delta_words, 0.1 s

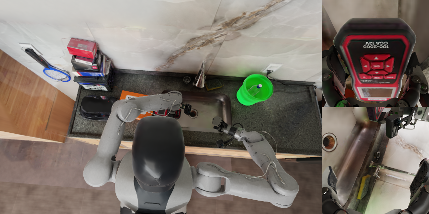R 339 1068 251, -80 36 48, -31 -93 18, 121. L 89 1175 351, 2 100 0, -19 0 -98, 99. Camera 1195, 1 95 32, 100 -1 0

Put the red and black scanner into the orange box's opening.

R right 0 tipaway 0 L left 42 down 1 away 8 tipaway 0 close 41
